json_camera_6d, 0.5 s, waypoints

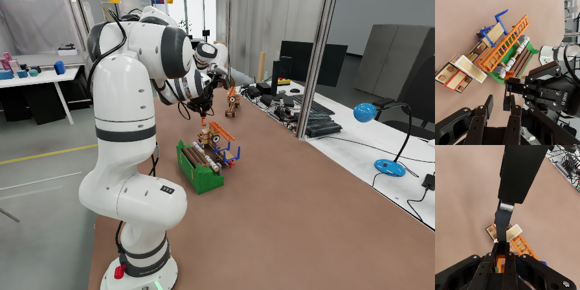R -75 -165 1136, 19 51 84, 98 -5 -19, 16. L -67 -220 1173, -26 95 -18, -17 -22 -96, 34. Camera 716, 0 -85 -53
{"right": {"position": [-0.075, -0.165, 1.136], "rotation": [0.049, -0.859, 0.510, 0.981, -0.054, -0.186], "gripper": 0.016}, "left": {"position": [-0.067, -0.220, 1.173], "rotation": [0.952, 0.216, -0.217, -0.168, -0.224, -0.960], "gripper": 0.034}}

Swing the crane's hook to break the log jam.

{"right": {"position": [-0.075, -0.165, 1.134], "rotation": [0.051, -0.860, 0.508, 0.981, -0.052, -0.186], "gripper": 0.000}, "left": {"position": [-0.072, -0.219, 1.164], "rotation": [0.954, 0.193, -0.231, -0.178, -0.259, -0.949], "gripper": 0.034}}
